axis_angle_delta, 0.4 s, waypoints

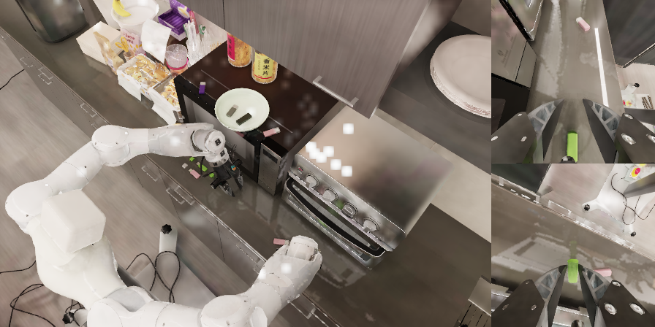R 483 -392 47, 24 10 -96, -43 90 -2, 17. L 527 -60 40, 1 -50 -87, -100 -3 1, 32. Camera 123 -486 1242, 37 35 -86, 69 -72 0

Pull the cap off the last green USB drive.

right position: 2.0 11.7 1.0; rotation: -0.01 0.08 1.00 28.7; gripper: 0.0
left position: 0.0 0.0 0.0; rotation: -0.81 -0.40 0.43 0.1; gripper: 3.3
